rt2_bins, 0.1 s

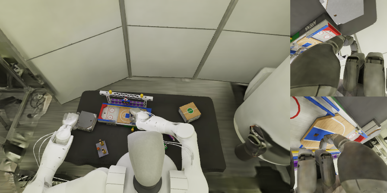R 509 153 83, 4 40 -92, -99 10 0, 0, tips -41 -88 188, -40 -91 189, -28 -73 99, -8 -77 94, 10 -84 84. L 405 495 215, 47 13 -87, 84 21 49, 0, tips -40 90 185, -42 95 185, -28 77 99, -7 79 94, 11 85 83. Camera -85 15 1320, 54 2 -84, 7 -100 2

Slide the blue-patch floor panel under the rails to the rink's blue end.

0 127 128 126 128 128 128 255 128 128 128 128 128 128 128 128 128 128 128 128 128 128 128 129 128 129 128 127 128 255 128 128 128 128 128 128 128 128 128 128 128 128 128 128 128
